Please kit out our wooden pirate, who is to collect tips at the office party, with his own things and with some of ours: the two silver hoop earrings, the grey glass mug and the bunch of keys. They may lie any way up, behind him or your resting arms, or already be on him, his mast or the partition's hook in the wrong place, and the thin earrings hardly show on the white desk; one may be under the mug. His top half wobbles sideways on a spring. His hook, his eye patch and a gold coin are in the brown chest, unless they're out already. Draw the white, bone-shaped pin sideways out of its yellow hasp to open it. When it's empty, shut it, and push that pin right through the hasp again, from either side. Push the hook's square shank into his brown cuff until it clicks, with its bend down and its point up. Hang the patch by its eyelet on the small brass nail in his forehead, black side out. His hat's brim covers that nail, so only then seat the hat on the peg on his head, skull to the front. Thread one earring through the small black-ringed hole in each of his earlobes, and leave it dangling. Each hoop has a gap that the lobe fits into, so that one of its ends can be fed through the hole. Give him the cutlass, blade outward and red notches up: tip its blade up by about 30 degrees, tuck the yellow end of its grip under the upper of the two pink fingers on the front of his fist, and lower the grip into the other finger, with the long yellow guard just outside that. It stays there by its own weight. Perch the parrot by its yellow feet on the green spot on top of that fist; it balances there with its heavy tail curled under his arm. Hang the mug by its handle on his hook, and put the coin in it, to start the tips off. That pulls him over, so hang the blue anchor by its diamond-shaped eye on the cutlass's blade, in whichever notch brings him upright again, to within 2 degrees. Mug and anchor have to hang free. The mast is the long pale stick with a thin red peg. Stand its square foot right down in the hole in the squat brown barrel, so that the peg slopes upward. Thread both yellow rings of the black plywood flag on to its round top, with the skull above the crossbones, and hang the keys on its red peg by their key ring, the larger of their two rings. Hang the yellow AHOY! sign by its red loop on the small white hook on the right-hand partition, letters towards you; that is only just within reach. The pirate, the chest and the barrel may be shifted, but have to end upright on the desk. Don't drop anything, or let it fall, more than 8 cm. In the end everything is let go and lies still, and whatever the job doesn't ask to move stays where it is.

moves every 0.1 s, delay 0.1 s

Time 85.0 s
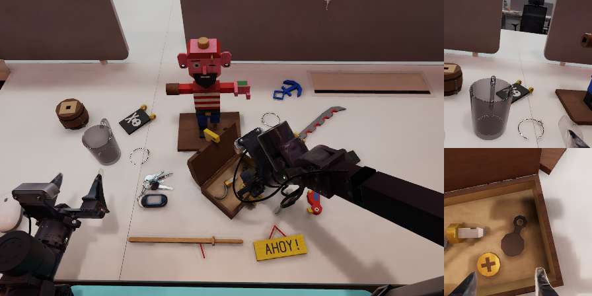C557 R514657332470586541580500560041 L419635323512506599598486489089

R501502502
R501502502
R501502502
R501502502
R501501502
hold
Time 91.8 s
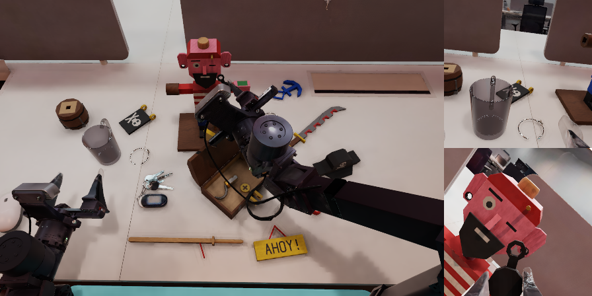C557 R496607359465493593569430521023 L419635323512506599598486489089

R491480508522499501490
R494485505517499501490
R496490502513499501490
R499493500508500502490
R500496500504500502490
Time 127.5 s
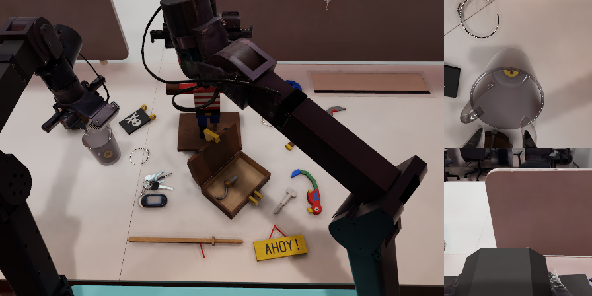C557 R486582378497525597600499503056 L418638357498600499446498416028

R500507500
hold
R501500499
R501500499
R501503500
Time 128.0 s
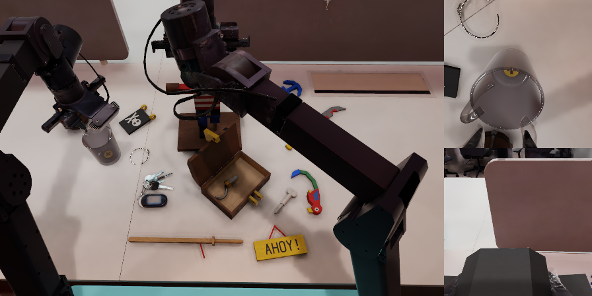C557 R485587378497526597600499503056 L418638357498600499446498416028

R501505500
R501506500
R501507500
R501502500
hold
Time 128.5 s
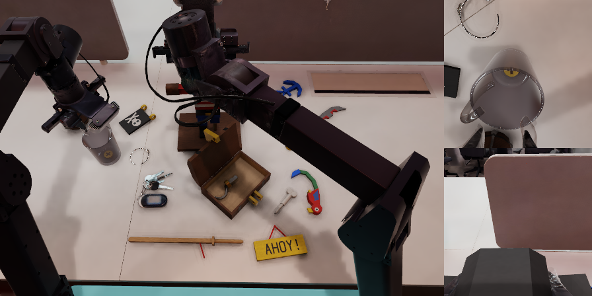C557 R485589378497525597600499503056 L418638357498600499446498416028

hold
hold
R501500500500500500514
R500500500500499500514
R500500500500499500512
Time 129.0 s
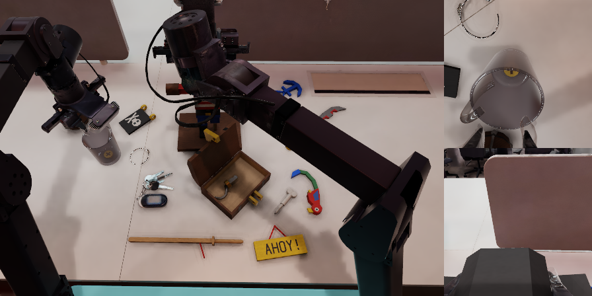C557 R485590378497525597600499503066 L418638357498600499446498416028

hold
hold
hold
hold
R500498495
R501497489
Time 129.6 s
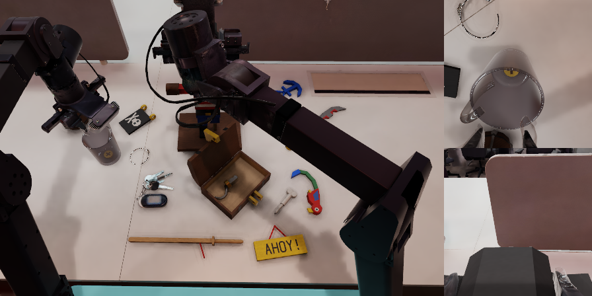C557 R485589378496525597600500504068 L418638357498600499446498416028

R502496485
R500496484
R501497487
R501499490
R501499493
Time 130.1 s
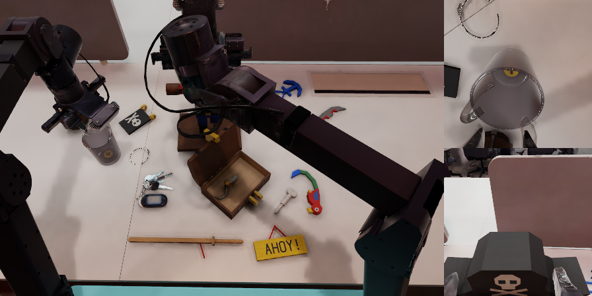C557 R486587371496525597600499505068 L418638357498600499446498416028

R501500493
R502500492
R502500492
R501500492
R501501495
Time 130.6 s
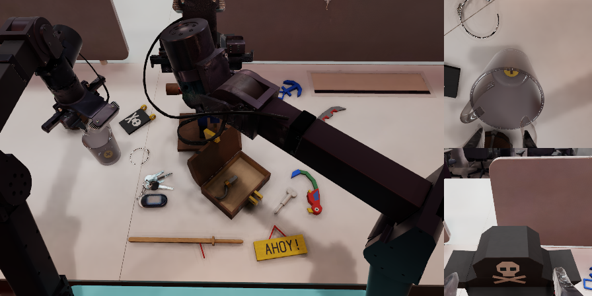C557 R486586368496524597600500505068 L418638357498600499446498416028

R501502497
R501503499
R501502499
R501502499
R501502499
R501502499
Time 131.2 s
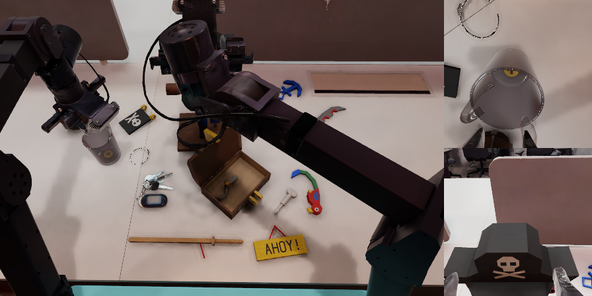C557 R486586367496524597600500504068 L418638357498600499446498416028

hold
hold
hold
hold
R502504494498501502460
R505508488496501504460
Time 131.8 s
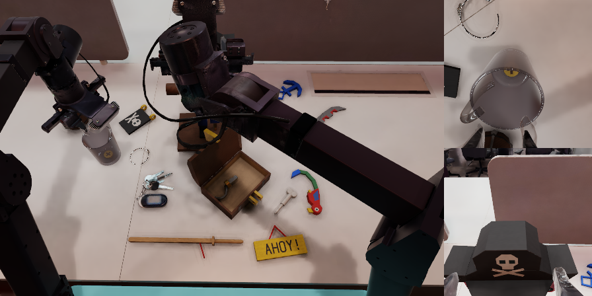C557 R486587367497525597600500503056 L418638357498600499446498416028

R507511485495500506469
R508512486495500507488
R510519483492501509500
R512526480490501511500
R510522484492501509500
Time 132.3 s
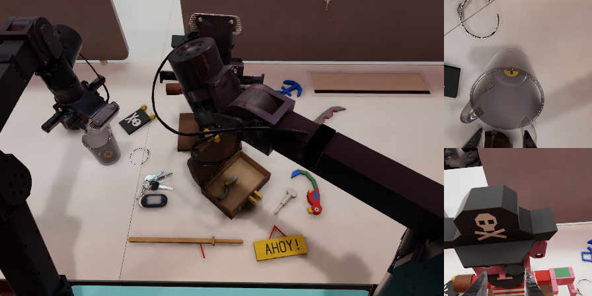C557 R491593359496533594600510501026 L418638357498600499446498416028

R510523486491501510500
R512528485490502512500
R511526487490502511500
R511528488489503511500
R511531487488504513500
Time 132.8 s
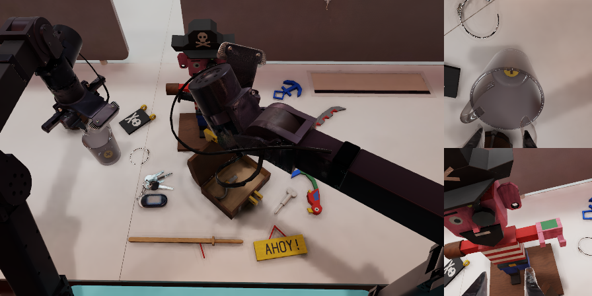C557 R497605351493547588596527494026 L418638357498600499446498416028

R509526490490503510500
R508527490490504511500
R509531487488505513500
R506524490490503510500
R505525489489504510500
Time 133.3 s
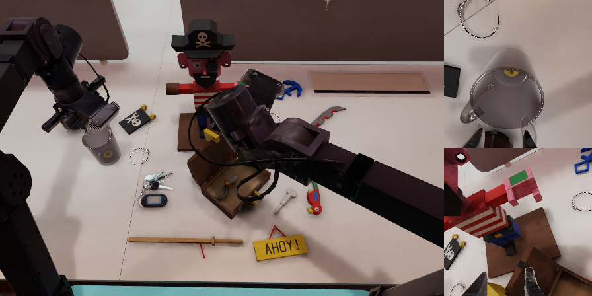C557 R502618345490559580589541481026 L418638357498600499446498416028

R505530487487505512500
R504525490490503508500
R503525489489504509500
R503529487487505511500
R502523490490504508500
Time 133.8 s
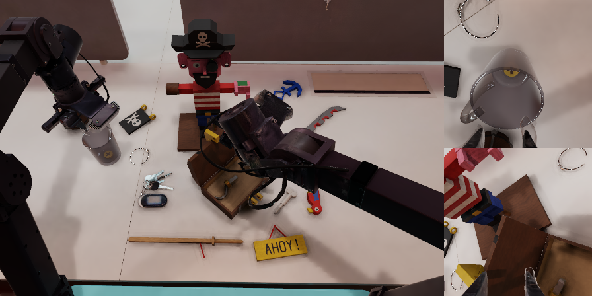C557 R504628340486569571582549469026 L418638357498600499446498416028

R501525489489504508500
R501530487486505511500
R500537485483505512500
R498533487484505511500
R496524491489503508500
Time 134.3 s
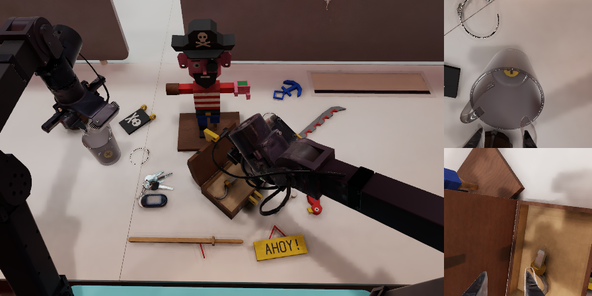C557 R506643334479581555569552450026 L418638357498600499446498416028

R497521493490502506500
R497520494491502506500
R498519495492502505500
R498515496493501504500
R498512497495501503500
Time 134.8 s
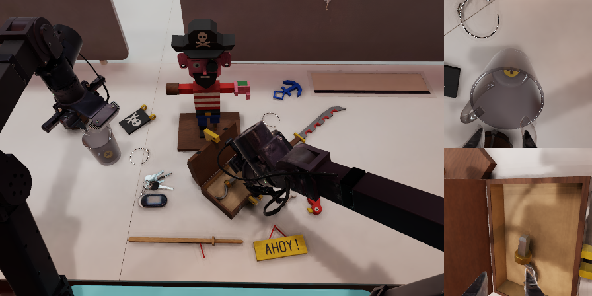C557 R505650331475585546563551441026 L418638357498600499446498416028

R498510498496501502500
R498511498496500502500
R499511498495500502500
R499511497495500502500
R499510497496500502500
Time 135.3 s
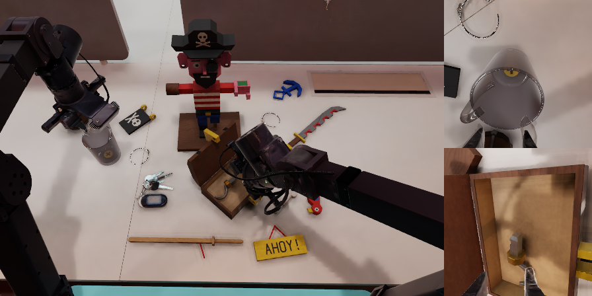C557 R505654330472587542560549438026 L418638357498600499446498416028

R499508498497500501500
R499505499
R499503500
R499503500
R499503500
R499503500
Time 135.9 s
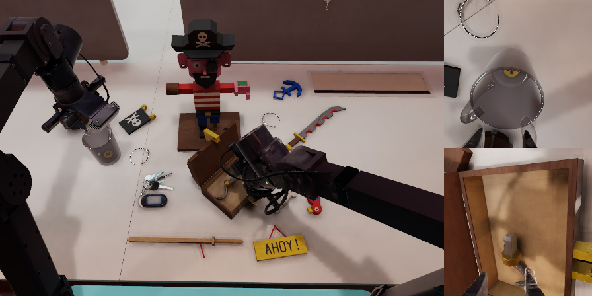C557 R505655330472587540560549436026 L418638357498600499446498416028

hold
hold
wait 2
R498505502
R496510505
R494517509501499501500
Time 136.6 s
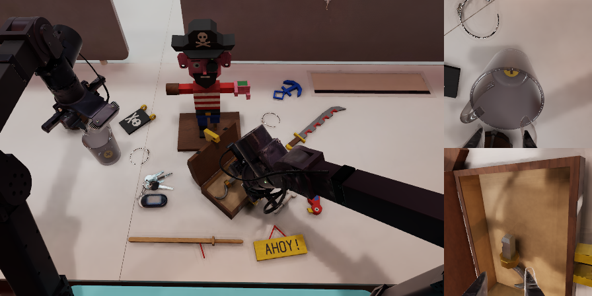C557 R504658330472588539560548436026 L418638357498600499446498416028

R493521511
R493519509
R494515506
R496511504
R497509503
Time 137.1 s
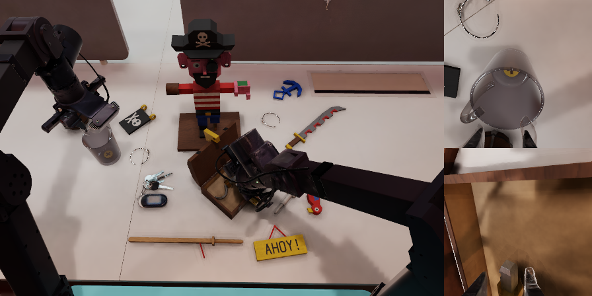C557 R501665334471587540560549437026 L418638357498600499446498416028

R499505501
R500502500
R501501499501499500474
R501501499501499500474
R501501499500500500487
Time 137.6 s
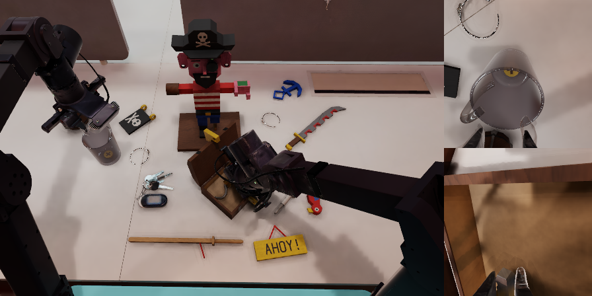C557 R501666335470587540560550437013 L418638357498600499446498416028

R501501499500500500487
R501501499500500500487
R502496498
R503492497
R505486495
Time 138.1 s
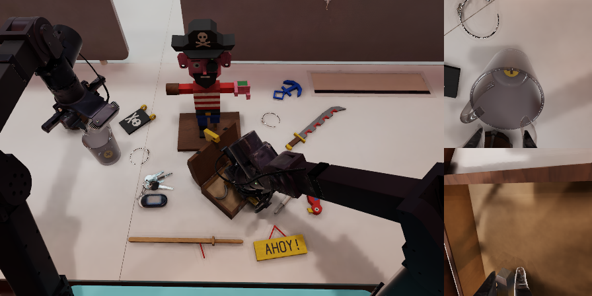C557 R501666334470587540560550437013 L418638357498600499446498416028

R506482495
R508476493
R510472492
R508475493
R506482494
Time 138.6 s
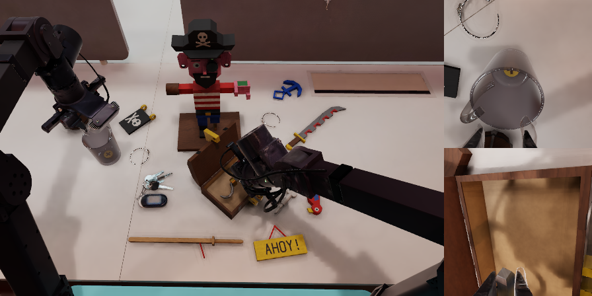C557 R505656331470586541560550437013 L418638357498600499446498416028

R503491497
R500495499
R499497501
R499497501
R499497501
R499497501
R499497501
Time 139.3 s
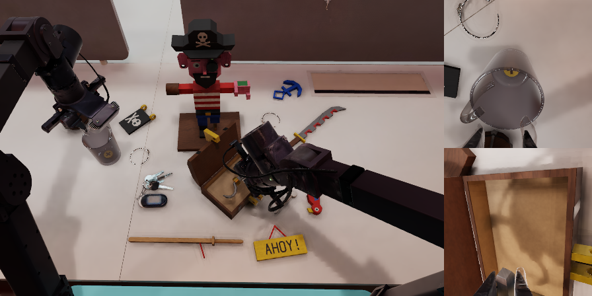C557 R506654330471587540560549437013 L418638357498600499446498416028

R499498500
hold
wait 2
R497493499501501501490 L504500498500498498509
R493486499502501501490 L507500497500496496509
R488475498504503502490 L514499494499492492505
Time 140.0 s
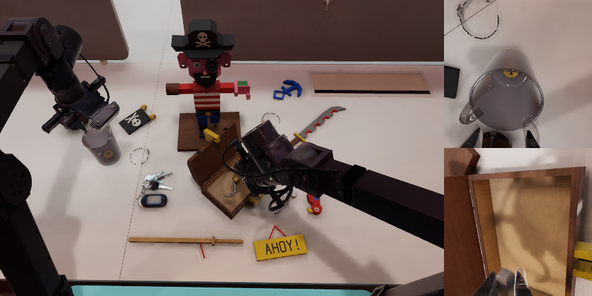C557 R505652330470586541560550438013 L419638357499600498447498415034

R486469497506505503490 L519497493500489490500
R490475497505505502490 L517498494501491491500
R491478500505507501490 L519498494501489489500
R490478501505508501490 L522497493500487487500
R488479504505507502490 L525496493500485485500
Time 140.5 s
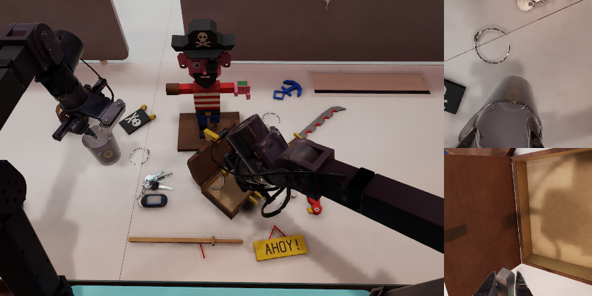C557 R499639329469581549555558439013 L426638354513599498461503408036

R488485506505505503490 L526495493500484484500
R483486511506504505490 L524495494500485484500
R475482515507502507490 L522494495499486485500
R476482514507501507490 L516495497500489489500
R476485516507500508490 L514495498500490490500
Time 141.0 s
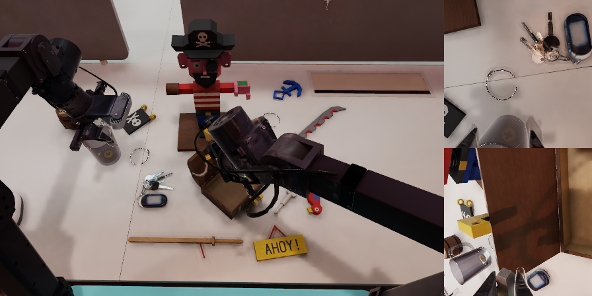C557 R490630333465574557547567442013 L435636350534594501483507402036

R473486520508499508490 L515494497500490489500
R471485522509498509490 L515494497500490488500
R471490525509497508490 L516492497499489487500
R471495528509497508490 L517491497499488486500
R478498523507497506490 L514493498500490488500
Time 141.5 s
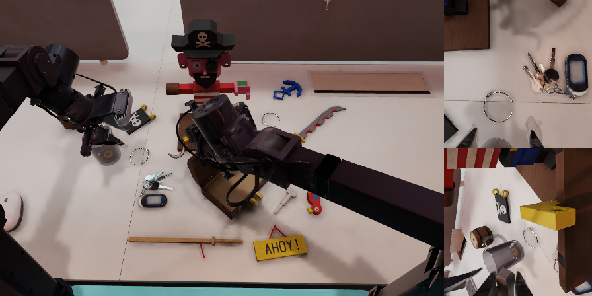C557 R476626343454562564540579453013 L441634347549587506502506400036

R485498518506498504490 L514491499500490487500
R488498516506498503490 L516490498499488485500
R492499511504499502490 L517488498498486483500
R496499506 L517486498498486482500
R497497503 L517486499498486481500
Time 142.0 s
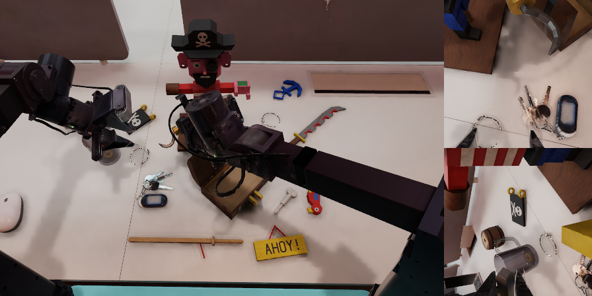C557 R473627348451557566539582458013 L446632345562577513519501402036

R497497502 L517485499498487481500
R498498502 L516485499497488481500
R499499501 L516484500497488481500
R499499501 L515485500497490481500
L513486501498492482500
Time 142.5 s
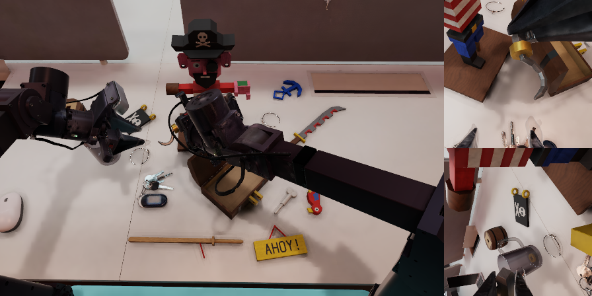C557 R472626349451556567538583459013 L453627343578558524539486409036

L511488501498494486500
L510489501499495488500
L510490500499496488500
L510491500499497488500
L508492501500498490500
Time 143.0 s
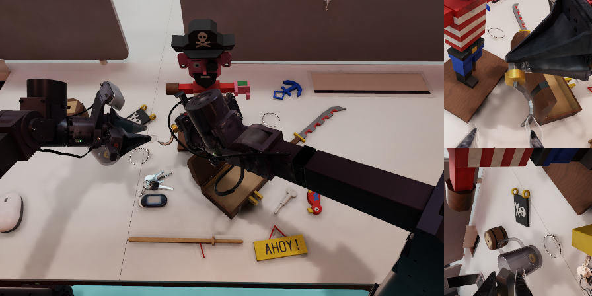C557 R472626349451556567538583459013 L456625343584546529544475413036

L506492501501498492500
L506492501501499492500
L505493501502500494500
L503494500502500496500
L502495500
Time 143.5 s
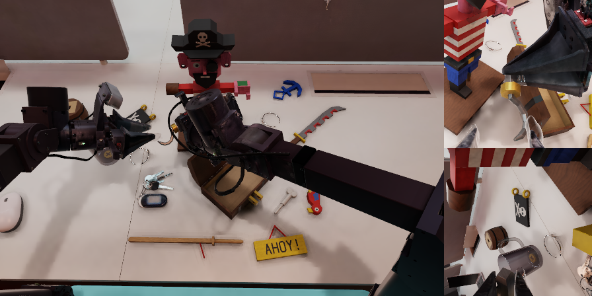C557 R472626349451556567538583459013 L458624343587538532544470416036

L502495500
L502496500
L502496500
L501497500
hold
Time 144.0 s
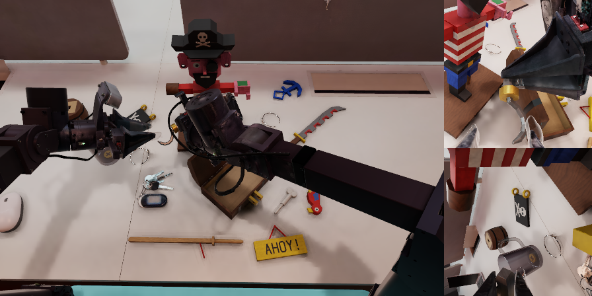C557 R472626349451556567538583459013 L458623343587537532544470415036

hold
hold
hold
L505502502
L510504504499499499500
L514507507
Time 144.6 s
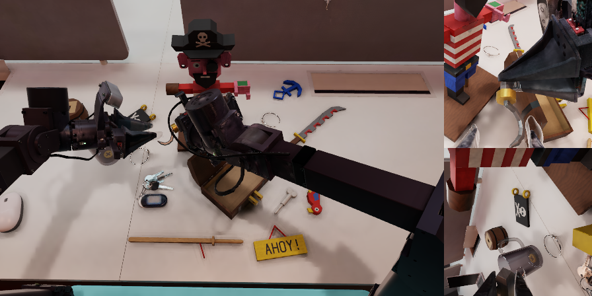C557 R472626349451556567538583459013 L461622343588535531542470414036

L514509509498497500500
L512508509499497500500
L507505507499497500500
L505504507
L505505506
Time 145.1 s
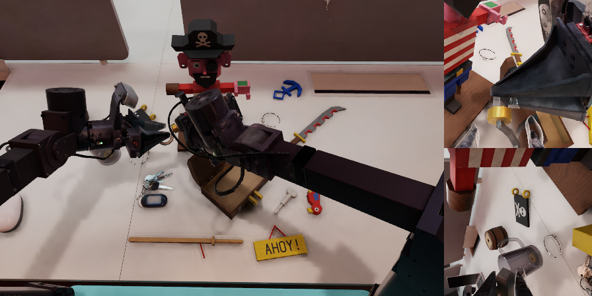C557 R472626349451556567538583459013 L466625345589534531542468415036

L506506506
L505505506
L503504505
L502504505
L504505506
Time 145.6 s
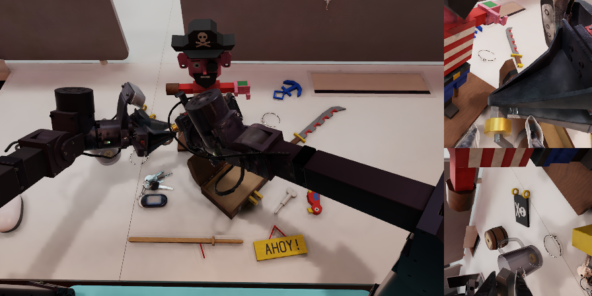C557 R472626349451556567538583459013 L469626346589534531542467416036

L503504505500498501464
L500503504500498501464
L500501502500499501478
L500501501500500500481
L500501501500500500481
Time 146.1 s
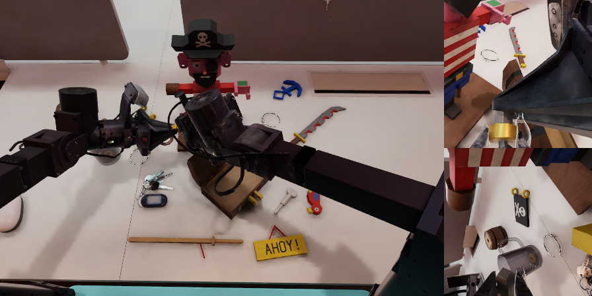C557 R472626349451556567538583459013 L469627347588535533544468416020

L500501501500500500481
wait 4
R500500500500500500514
R500500500500500500514
R500500500500500500511
hold
hold
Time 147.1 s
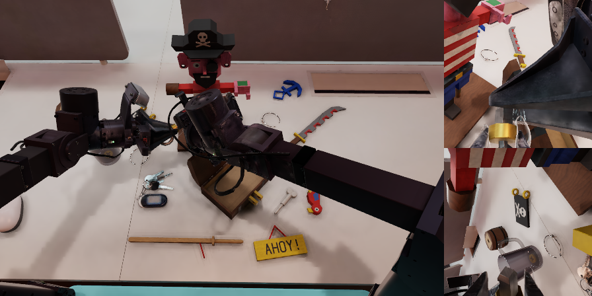C557 R472626349451556567538583459025 L470627347588535532544468416020

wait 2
R503497495
R506494491
R512488484
R516486480
R515488481
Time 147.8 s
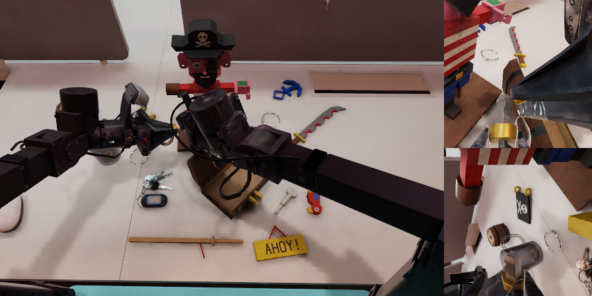C557 R474622345450555567538583460025 L469627347588535533544468416020

R512493485
R508500492
R505503496
R503504498
R502503499
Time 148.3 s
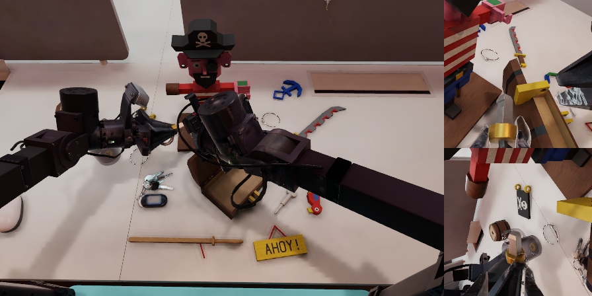C557 R478618341450555567538583460025 L469627347588535533544468416020

R502502499
R502502499
R502502499
hold
hold
hold
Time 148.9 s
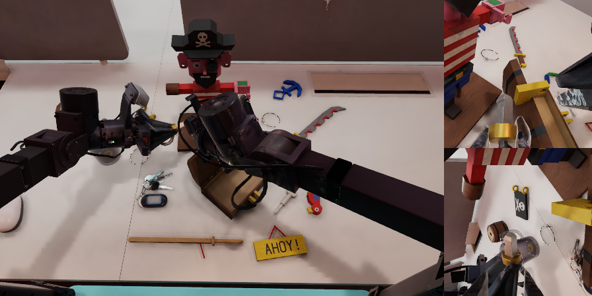C557 R478619341451556567538583459025 L469627347588535533544468416020

hold
R506497500501502502520 L499499498502501503490
R513494500502504503520 L497499495504502505490
R516492504504505504512 L493498496509504509490
R517493507506505505500 L490498499513505511490
R521498511507505506500 L487497505517507512490
